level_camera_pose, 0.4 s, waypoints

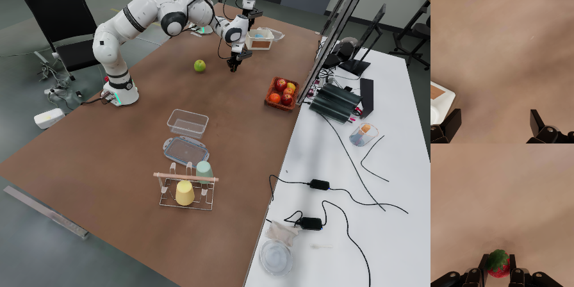R 199 821 1280, 0 100 2, -82 2 -58, 30. L 269 675 1546, -1 100 0, -82 0 -57, 88. Camera 863, 6 81 59, 100 -8 0
R550705570500600502418502442030 L567669637499600500418500443088

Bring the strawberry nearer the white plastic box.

R550710571500600500418500443000 L565673632499600500420499440088
